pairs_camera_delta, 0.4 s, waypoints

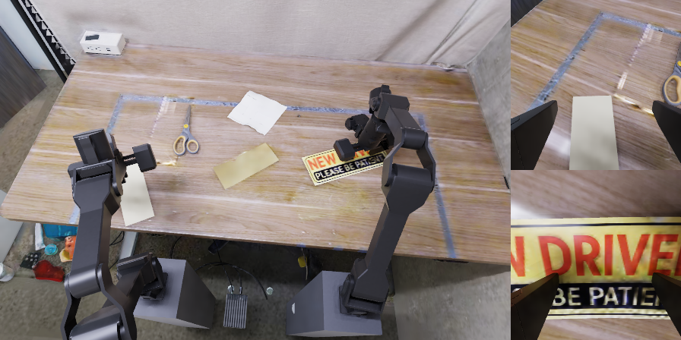R 322 -43 970, -3 46 89, 95 -25 16, 84. L -351 -28 798, -27 -28 92, 94 -29 18, 85. Camera 838, 2 -48 -88

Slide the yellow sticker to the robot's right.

R: position x=+24 y=-7 z=+7 rotation rx=-0.8 ry=+2.1 rz=+4.3 grip=+2 | L: position x=+0 y=+0 z=+0 grip=-1
